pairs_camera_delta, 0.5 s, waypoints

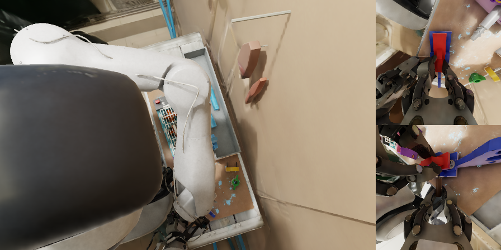R -29 296 997, 7 -60 80, 62 65 43, 14. L 8 242 982, -5 18 98, 67 -72 17, 12. Camera 1056, 0 -19 -98

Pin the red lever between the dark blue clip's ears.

R: position x=+4 y=-4 z=+0 rotation rx=-0.1 ry=+0.7 rz=+0.0 grip=-14 | L: position x=-1 y=+3 z=+0 rotation rx=-0.3 ry=-0.1 rz=+0.3 grip=-12
